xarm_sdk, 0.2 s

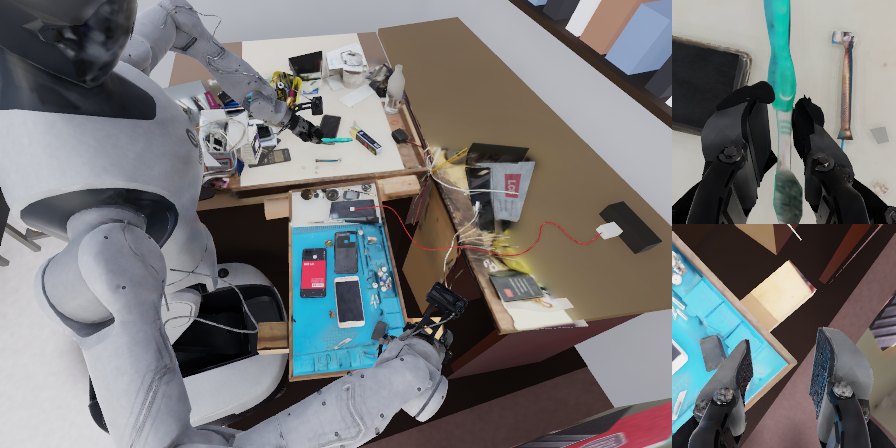R 508 -374 186, 54 39 -75, 58 -82 0, 40. L 461 422 61, 71 -17 -68, -22 -98 1, 11. Camera 244 -528 927, 16 54 -83, 96 -28 0
right.set_servo_cartesian([508.0, -374.2, 185.9, -180.0, -41.8, 35.2])
right.set_gripper_position(283)
left.set_servo_cartesian([461.3, 421.6, 60.7, 179.3, -47.1, -12.1])
left.set_gripper_position(77)

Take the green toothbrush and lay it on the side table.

right.set_servo_cartesian([509.7, -375.0, 188.1, -180.1, -42.0, 35.2])
left.set_servo_cartesian([461.1, 425.0, 31.5, 179.5, -46.7, -12.0])
left.set_gripper_position(0)
